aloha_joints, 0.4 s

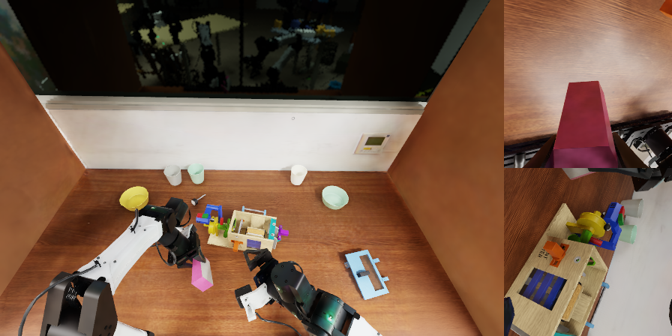R joints 52 37 35 -30 9 -84, 183 -56 225, 64 57 -52, 41 33 85, 93. L joints -13 88 66 -70 30 -29, 227 112 145, -16 -49 -86, 33 -85 42, 29. Camera -57 -32 886, 69 -3 -73, -1 -100 3
[-0.228, 1.536, 1.158, -1.230, 0.524, -0.505, 0.30, 0.910, 0.644, 0.614, -0.519, 0.163, -1.461, 0.99]

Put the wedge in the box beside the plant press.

[-0.385, 1.559, 1.161, -1.093, 0.649, -0.864, 0.19, 0.874, 0.601, 0.645, -0.579, 0.018, -1.683, 0.99]
